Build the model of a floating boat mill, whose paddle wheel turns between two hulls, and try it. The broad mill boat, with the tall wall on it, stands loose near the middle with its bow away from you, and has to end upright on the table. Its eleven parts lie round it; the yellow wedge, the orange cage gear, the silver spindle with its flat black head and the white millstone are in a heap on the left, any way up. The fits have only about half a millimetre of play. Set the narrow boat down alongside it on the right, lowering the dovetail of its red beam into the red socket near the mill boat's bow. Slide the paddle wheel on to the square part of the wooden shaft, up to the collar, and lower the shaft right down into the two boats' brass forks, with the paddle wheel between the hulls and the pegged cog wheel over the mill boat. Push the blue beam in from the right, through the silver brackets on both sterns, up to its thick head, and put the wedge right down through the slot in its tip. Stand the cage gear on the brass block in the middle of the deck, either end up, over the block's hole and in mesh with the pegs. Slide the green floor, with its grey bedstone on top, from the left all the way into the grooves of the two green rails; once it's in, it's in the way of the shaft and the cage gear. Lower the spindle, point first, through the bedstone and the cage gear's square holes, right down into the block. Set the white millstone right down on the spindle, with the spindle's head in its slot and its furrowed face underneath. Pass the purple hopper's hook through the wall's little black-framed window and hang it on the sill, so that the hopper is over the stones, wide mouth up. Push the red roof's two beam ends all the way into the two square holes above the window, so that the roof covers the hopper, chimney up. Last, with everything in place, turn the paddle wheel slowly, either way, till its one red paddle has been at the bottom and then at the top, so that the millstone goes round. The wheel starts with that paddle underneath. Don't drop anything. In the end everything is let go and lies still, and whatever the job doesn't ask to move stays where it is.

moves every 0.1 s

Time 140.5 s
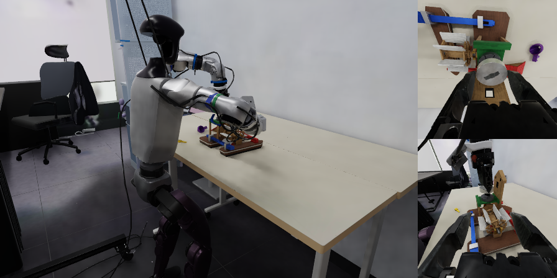C520 R527570505471514595596503529067e519543427 L514572539511599509443499582054e468516543

L502498500
L502498500
L502498500
L502499500
hold
hold
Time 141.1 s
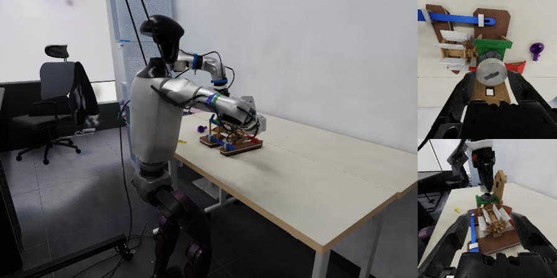C520 R527570505471514595596503529067e519543427 L515571539512599509443500582054e468516543

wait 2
L500502500
L500503500
L500504500
L500504501501499500490
L500503500
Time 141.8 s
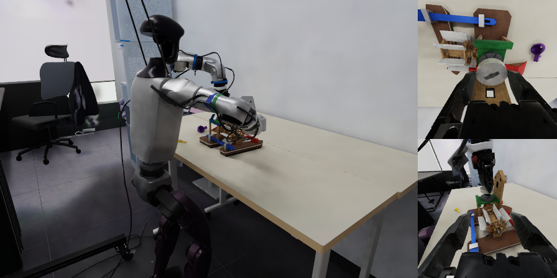C520 R527570505471514595596503529067e519543427 L515572539512599508442500582054e468516543

L499502500
L499502501
hold
L499502502
L499503501
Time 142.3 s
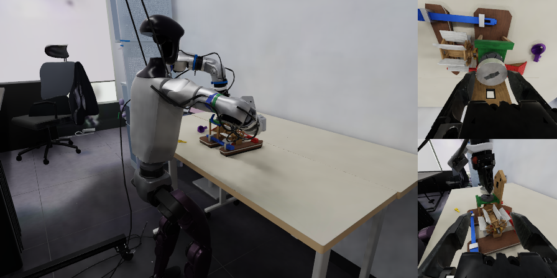C520 R527570505471514595596503529067e519543427 L515573539512599509442500582054e468516543

L499504501
L499504501
L500503501
L500503501
L500504501
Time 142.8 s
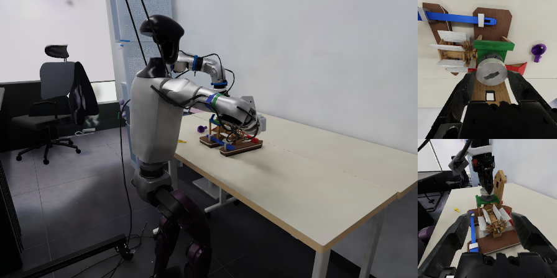C520 R527570505471514595596503529067e519543427 L514574539512599509442500582054e468516543

L500505500
L501506500
L501506500
L500507500
L500506500
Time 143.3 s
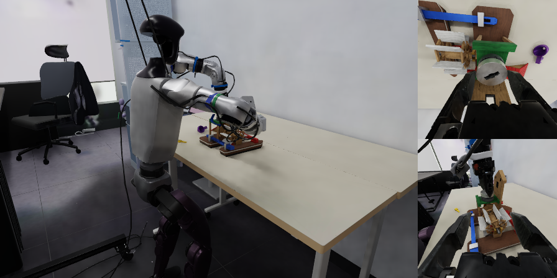C520 R527570505471514595596503529067e519543427 L515576539512599509442500581054e469518544

L500505499
L500502499
hold
hold
L500501499500501500520
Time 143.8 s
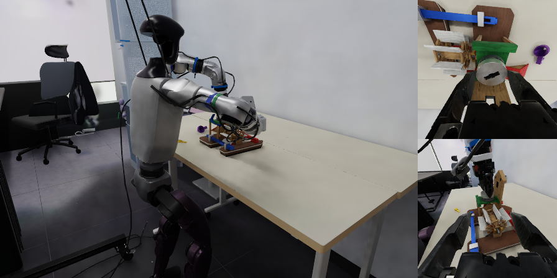C520 R527570505471514595596503529067e519543427 L515577539512599509442500581056e469518544

L500501499500501500520
L500501500500500500514
hold
hold
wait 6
L497484499499500501500
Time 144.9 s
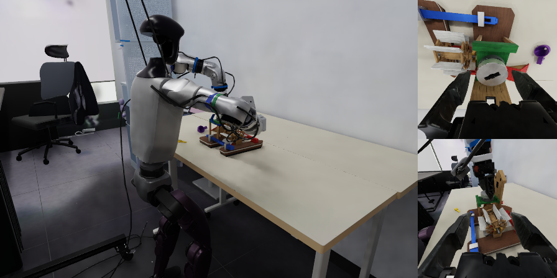C520 R527570505471514595596503529067e519543427 L515577539512599509442499581072e468518544

L494469499
L484471500490498502500
L476483503483495503500
L471494503478494505500
L471499501478494505500
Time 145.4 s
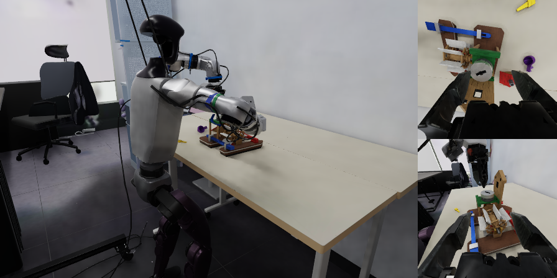C520 R527570505471514595596503529067e519543427 L506569541507599492436511576072e462516548

L473502499478494504500
L475503497478493504500
L478505493478492503462
L480506491479491503462
L481507490479490503475
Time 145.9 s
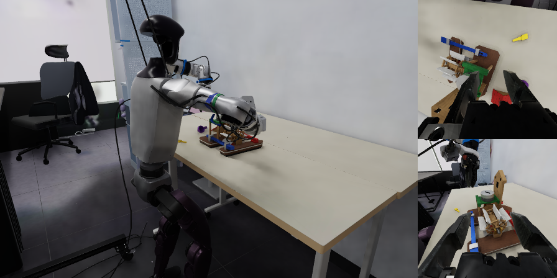C520 R527570505471514595596503529067e519543427 L496572541503594466426525563041e455521553

L482507488479490502493
L484506488479489502500
L485506487480489502500
L486507487480488502500
L487506489480487502500
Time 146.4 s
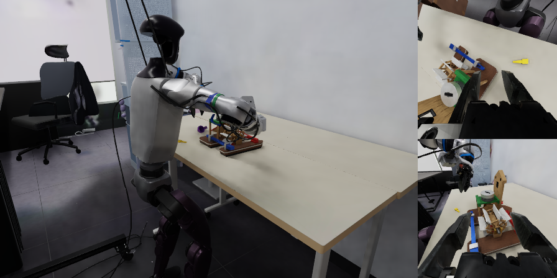C520 R527570505471514595596503529067e519543427 L487576537507579439414536537035e446527556

L488506489481486502500
L489505490482486501500
L489505491482485501500
L490506491482484501500
L491506493483483502500
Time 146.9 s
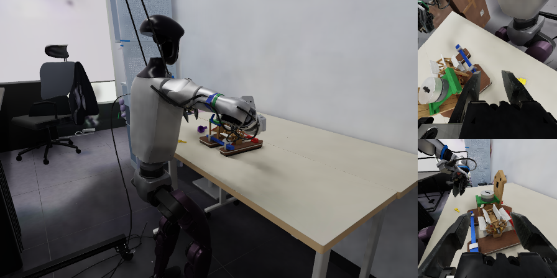C520 R527570505471514595596503529067e519543427 L481580534521562424408538506035e439531557

L491505494484483502500
L491505495485482502500
L491506496486482502500
L491507498487481503500
L491507499487481503500
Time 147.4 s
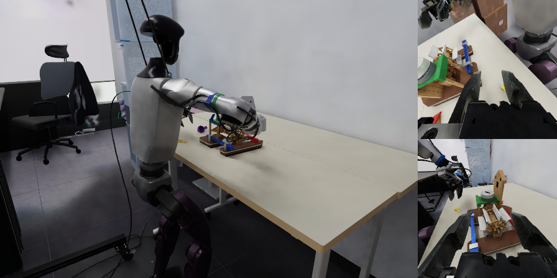C520 R527570505471514595596503529067e519543427 L477584533539548422409531473035e433535557

L491508501488480503500
L491508502488480503500
L490508504490479504500
L489509505490478504500
L487510506491478505500
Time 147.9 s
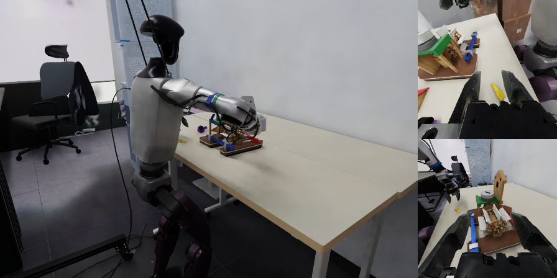C520 R527570505471514595596503529067e519543427 L473589535559541430420519443035e427538556

L486511507492478505500
L484510509493478505500e481503493
L483511509494478506500e482502493
L490505507497485503500
L494503507498488502500
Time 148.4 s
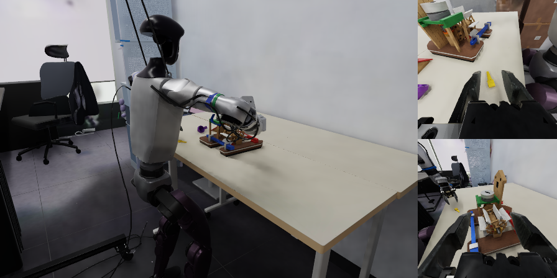C520 R527570505471514595596503529067e519543427 L468594538574541446438509422035e421539554

L489506506498489504500
L487506505497488505500
L488505505498489504500
L489505504497491504500
L489505503498492504500
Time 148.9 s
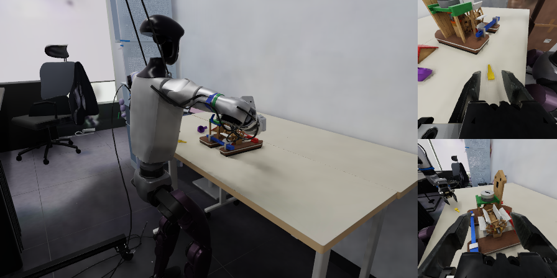C520 R527570505471514595596503529067e519543427 L465596541579543456449505414035e419539553

L488505504498491504500
L488505503498491504500
L489504501498494503500
L492502500498496502500
L493501500498497502500
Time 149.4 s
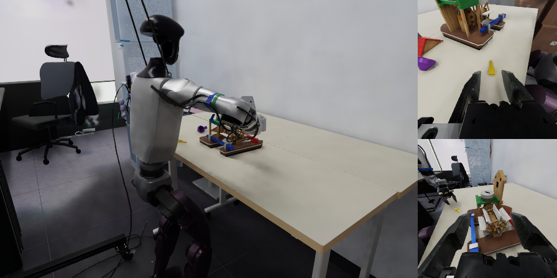C520 R527570505471514595596503529067e519543427 L463597542581544462456503410035e418539552

L494501499498498502500
L493502498499498502500
L493502499
L495501498
L497500498
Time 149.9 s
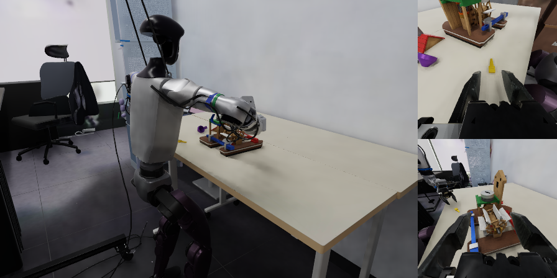C520 R527570505471514595596502529067e519543427 L462597543581545464458502409035e418539552

L498500498
hold
hold
hold
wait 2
L506508497
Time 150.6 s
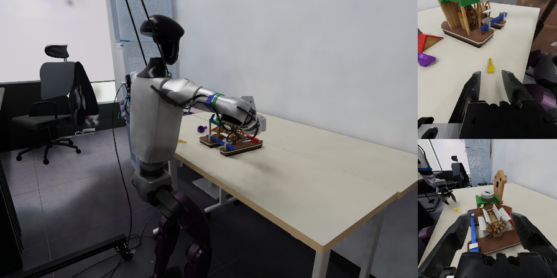C520 R527570505471514595596502529067e519543427 L462598542581545463458502409035e418539552

L513515493500501501500
L514517493
L513514495
L512512497
L511512497
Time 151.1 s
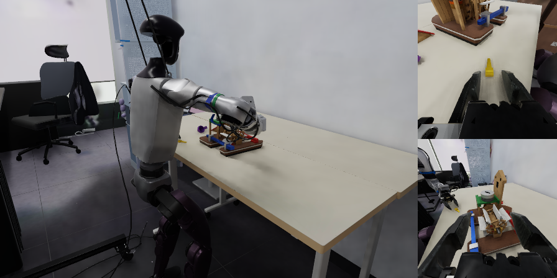C520 R527570505471514595596502529067e519543427 L466604539580546462457500410035e420544553

L508508499
L504504500
L503501501500500499472
L503500500500500499472
L503499501500500499484
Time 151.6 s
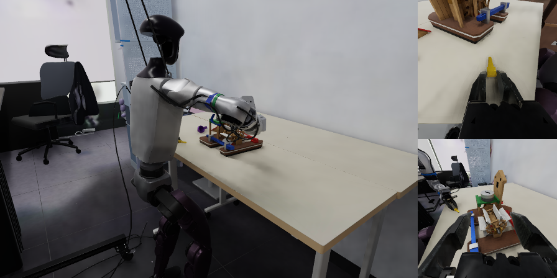C520 R527570505471514595596502529067e519543427 L467605538580546462457501410016e421545553

L503499501500500499491
L502500502500500499492
L503499502500500499492
L502494501
L500489499
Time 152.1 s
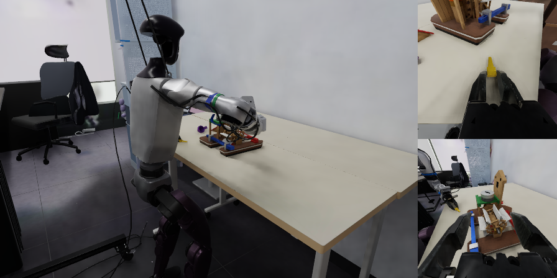C520 R527570505471514595596502529067e519543427 L468604540581545463458502409016e421545553

L499483498
L498479495
L498486494
L498495493
L498501495
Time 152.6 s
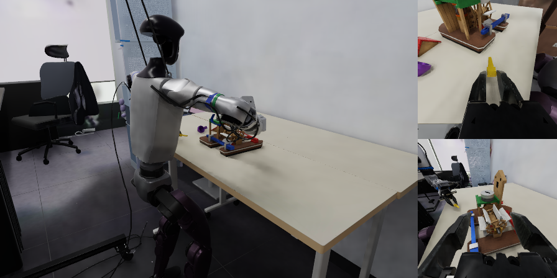C520 R527570505471514595596502529067e519543427 L468598540581545463458502409016e419538553

L498501497
L498501497
L498501498
L499500498
hold
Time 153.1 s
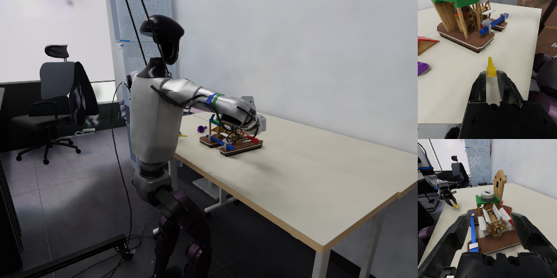C520 R527570505471514595596502529067e519543427 L468598539581545463457501410016e419538553

hold
hold
hold
L503498500505504500490
L506496499509507500490
L509495497514512501490
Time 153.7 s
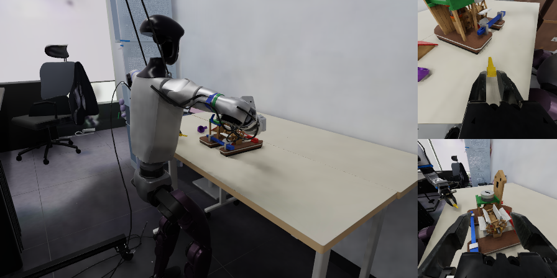C520 R527570505471514595596502529067e519543427 L468597539579548461453505412016e419537553

L512494495516514501490
L512494494517515502490
L512494493517516502490
L512494493517516502490
L512494494518517502490
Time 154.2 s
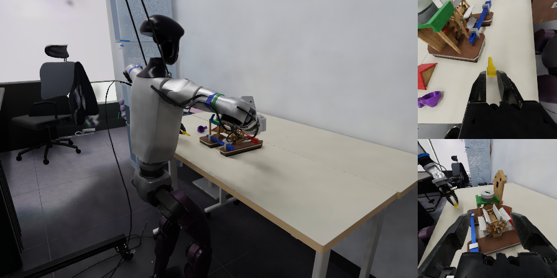C520 R527570505471514595596502529067e519543427 L473594536567561458433526431016e418530551

L513493495518516501490
L514492495518516501490
L514492495518516501490
L514491496518516501490
L514491496518516500490
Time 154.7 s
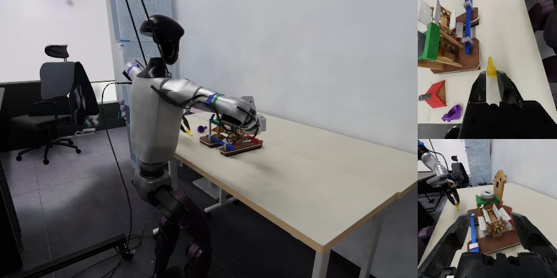C520 R527570505471514595596502529067e519543427 L478592534555574461418539458016e417527551

L515491496518516500490
L515491496519517500490
L516490496519517500490
L516490497519517500490
L516490497519516500490
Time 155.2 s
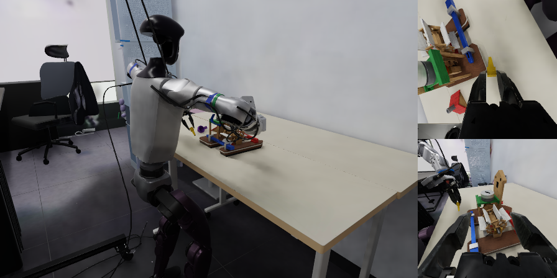C520 R527570505471514595596502529067e519543427 L482589532544585470410543491016e421526552

L516490497519516500490
L516490497519516499490
L517490497519516499490
L517490498519516499490
L517489498519516499490
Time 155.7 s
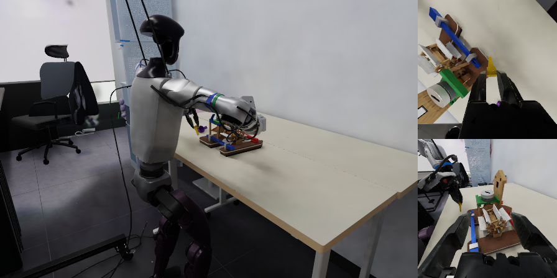C520 R527570505471514595596502529067e519543427 L487587530536592484411539524016e430526555

L517489498518515499490
L518489498518515499490e525503504
L518490498519516498490e526503503
L519489499519516497490
L520488499519516497490
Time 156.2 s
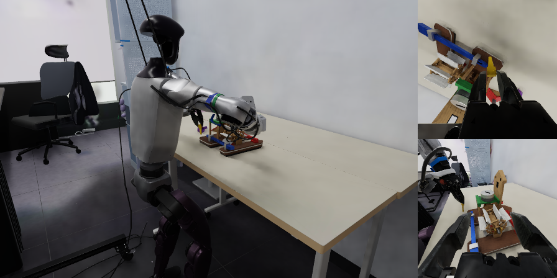C520 R527570505471514595596502529067e519543427 L492585529532595501420526555016e441526556

L519490498518515498490
L518492498518515499490
L517493499518514499490
L516494499516513498490
L512495500510508498490
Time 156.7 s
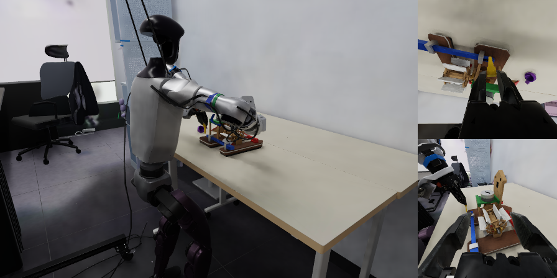C520 R527570505471514595596502529067e519543427 L496584527532593516435509575016e452525555

L512495499509508498490
L513495498510509498490
L513495497509509498490
L512496498509508498490
L513496497510509498490
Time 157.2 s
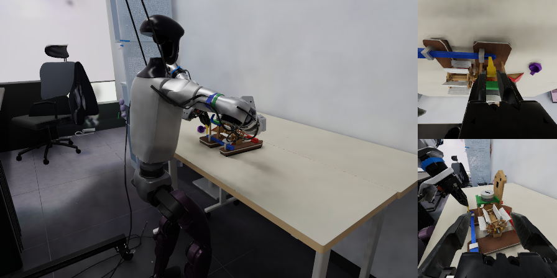C520 R527570505471514595596502529067e519543427 L498585527533591524444498583016e458524553

L511495497508507498490
L509495499504504497490
L507495499501501497490
L507495498501501497490
L506495498
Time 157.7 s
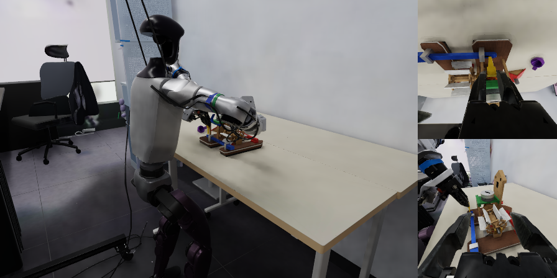C520 R527570505471514595596502529067e519543427 L499585527534590527448494585016e460524552

L507495498500501497490
L506495499
L505496498
L502497499
hold
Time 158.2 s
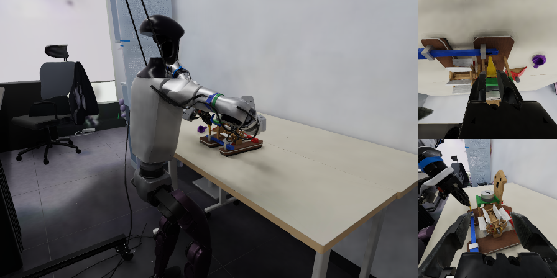C520 R527570505471514595596502529067e519543427 L501584527536589528448495585016e460524551

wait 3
L499503498
L499506497499501500490
L499508498
L497510498500501500490
L498508499
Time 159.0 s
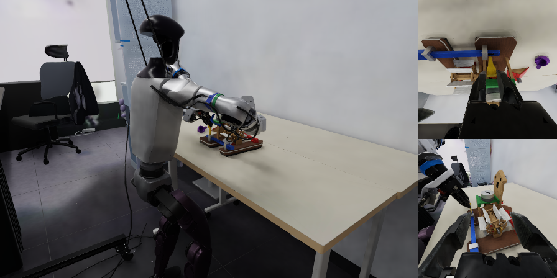C520 R527570505471514595596502529067e519543427 L501585526538589527449496586016e461525551

L498505499
L498503500
L498503500
L498504500
L498505500
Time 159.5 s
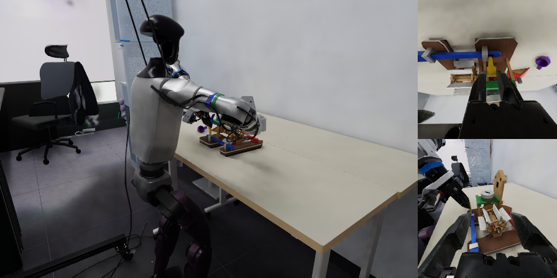C520 R527570505471514595596502529067e519543427 L501586526538589527449496586016e461526551

L499505500
L500505501
L501504501
L501504501
L500506501
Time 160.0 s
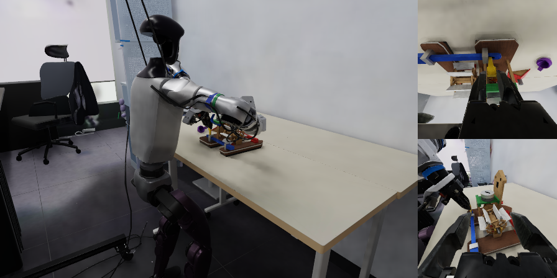C520 R527570505471514595596502529067e519543427 L501588526538589527449496586016e461527551

L500508501
L499509501
L499509501
L499506501
L499506500
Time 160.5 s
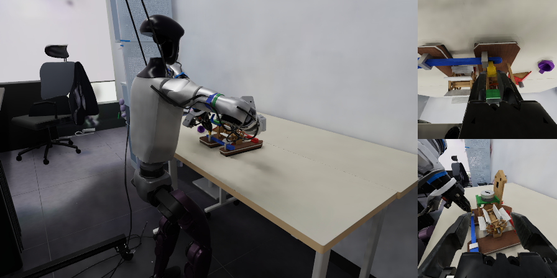C520 R527570505471514595596502529067e519543427 L501591526538589527449496586016e462529551

L499508500
L499506500
L499504500
L500501500
hold
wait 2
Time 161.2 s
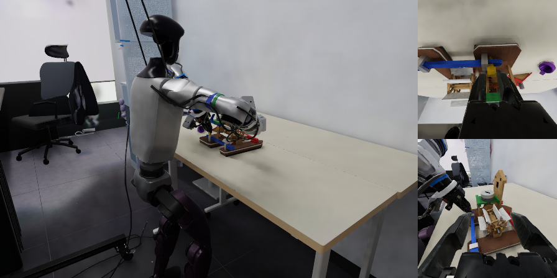C520 R527570505471514595596502529067e519543427 L501592526538589527449496586016e463530551

L499501500500500500520
L499501500500500500520
L500501500500500500515
hold
hold
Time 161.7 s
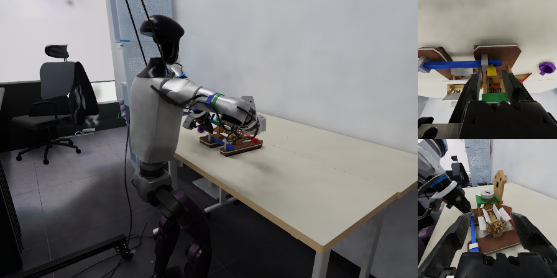C520 R527570505471514595596502529067e519543427 L501592526538589527449496586035e462529551

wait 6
L495484499
L491469497500499500500
L493460507496491499500
L498461519493485499500
L501465528492480498500
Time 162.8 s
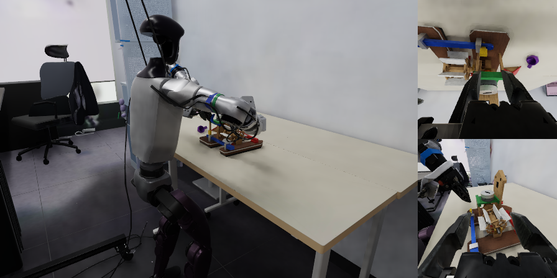C520 R527570505471514595596502529067e519543427 L500579532537588529438500579035e455522553

L503469528491480498500
L502474527491479497500
L502476527491479497500
L502479526492479497513
L502481526492478496513
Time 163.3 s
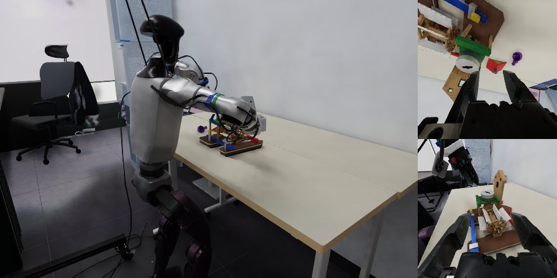C520 R527570505471514595596502529067e519543427 L501569544531590530417510555043e446519554

L501484525491478496507
L500486525491478495500
L500488523491478495500
L500491522492477495500
L499495521492477495500
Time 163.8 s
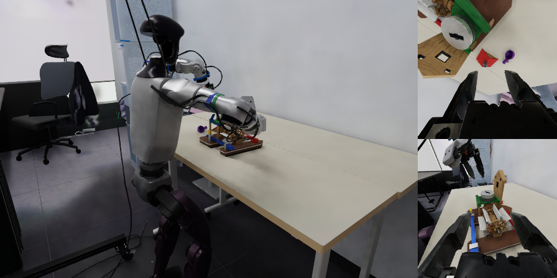C520 R527570505471514595596502529067e519543427 L501565555526592529405519523047e443519554

L498497521492477495500
L497500519491477495500
L498502518491477494500
L497506517492477494500
L496508516492477494500
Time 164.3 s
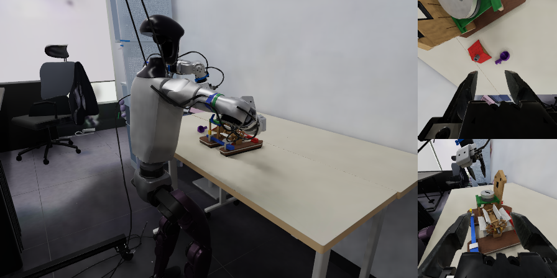C520 R527570505471514595596502529067e519543427 L499568563521594527404525488047e442521555

L495511515492477494500
L494513514492477494500
L494516513492477494500
L494518512492477494500
L493521510492477494500
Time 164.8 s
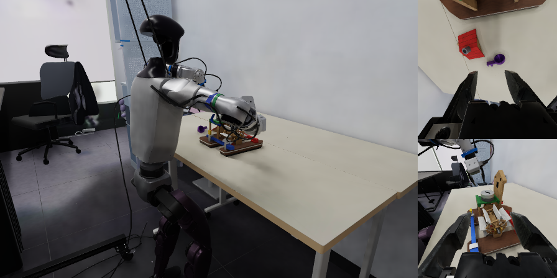C520 R527570505471514595596502529067e519543427 L495577569517596523415526455047e441525556

L493524509493477494500
L493524507494480495500
L495520505495483495500
L497515503496487495500
L499510502496490496500
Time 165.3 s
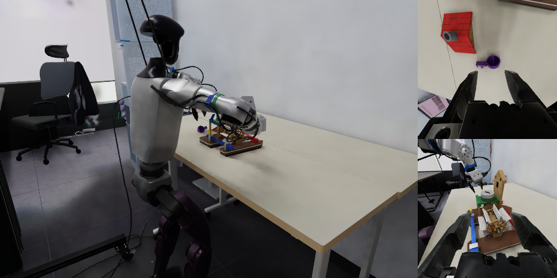C520 R527570505471514595596502529067e519543427 L491588572516597520431525432047e441530557

L501508502497492496500
L501506502498493497500
L501505501498494497500
L501504501498495497500
L501504500498495497500
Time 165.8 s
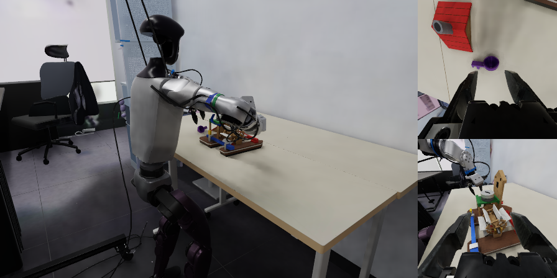C520 R527570505471514595596502529067e519543427 L490593572516597518437524426047e440532557

L501504500498495498500
L501504501499495498500
L502501501499497498500
L502498500
L503497500
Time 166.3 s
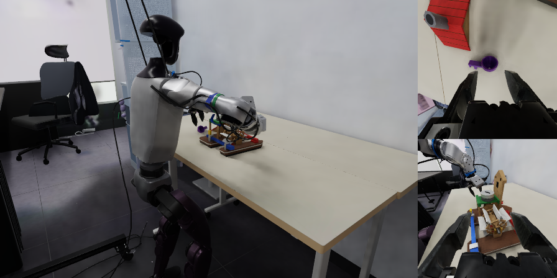C520 R527570505471514595596502529067e519543427 L489595572515597518441524423047e441533557

L503497500
L503497500
L503496500
L502497501
L501498501
L501498501
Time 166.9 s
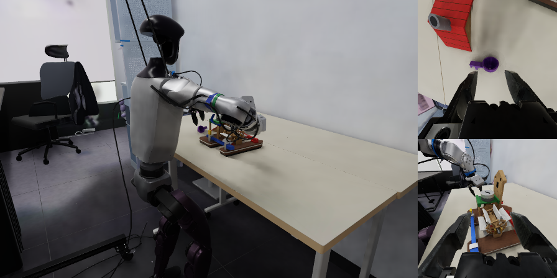C520 R527570505471514595596502529067e519543427 L490594572517597518441524423047e441534557

hold
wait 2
L503512502
L505523503
L504521503
L504518504
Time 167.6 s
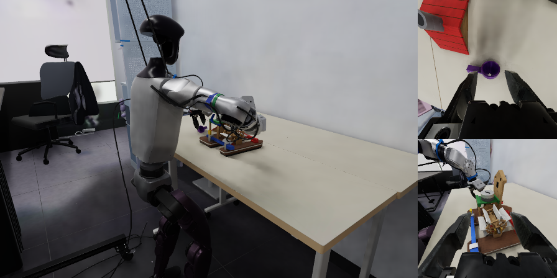C520 R527570505471514595596502529067e519543427 L491600573517597517442524422047e442537557

L503518505
L502515503
L500507504
L499503502
L499503500501502501479
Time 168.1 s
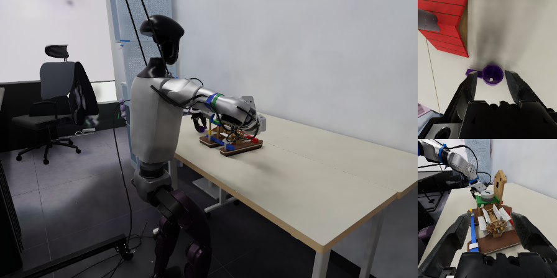C520 R527570505471514595596502529067e519543427 L492603574518597517442524422043e444539557

L499503500501502501479
L498503500501501501487
L498503500500501501489
L498503499500500501489
L498503499500500501489
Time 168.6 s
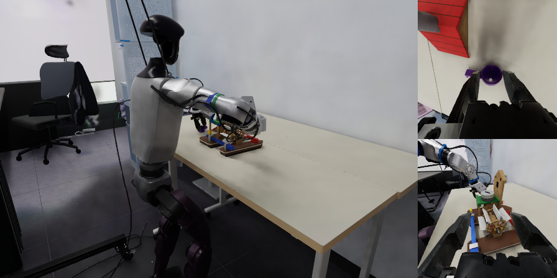C520 R527570505471514595596502529067e519543427 L493603574518597518441525423038e444539557

L497498499
L497493498499500502490
L497484498
L500475500
L502480500
L501490500
